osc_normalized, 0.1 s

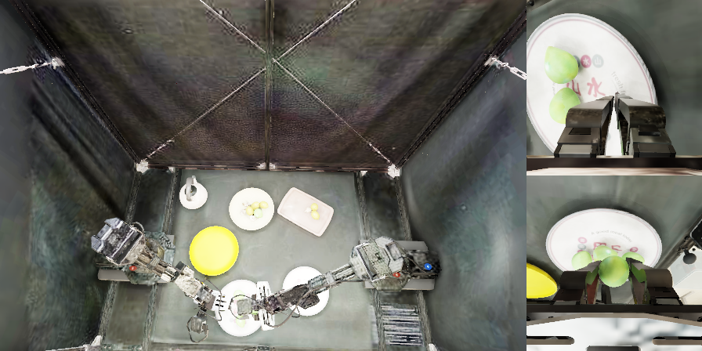R -178 39 75, -9 48 -87, -99 -16 1, 31. L -172 143 17, -21 -41 -89, 17 88 -45, 0. Camera -233 1 1252, 45 1 -89, 3 -100 0

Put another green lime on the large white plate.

[-0.011, -0.001, -0.034, 0.000, 0.000, 0.000, 1.00, 0.000, 0.000, 0.000, 0.000, 0.000, 0.000, 1.00]
